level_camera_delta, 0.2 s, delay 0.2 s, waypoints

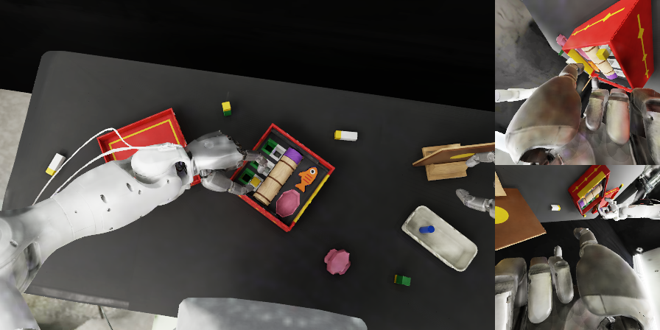R 408 791 124, -59 77 26, -41 0 -91, 47, tips -54 -66 198, -50 -123 198, -26 -77 96, -8 -80 90, 10 -87 79. L 14 922 148, 62 72 -31, 48 -3 88, 31, tips -48 76 194, -46 115 194, -25 79 99, -6 81 93, 14 87 84. Camera 1030, 0 98 19, 100 0 0

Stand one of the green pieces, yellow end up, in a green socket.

R500500500500500500502t500500500i500500500r500500500 L499480502500499500503
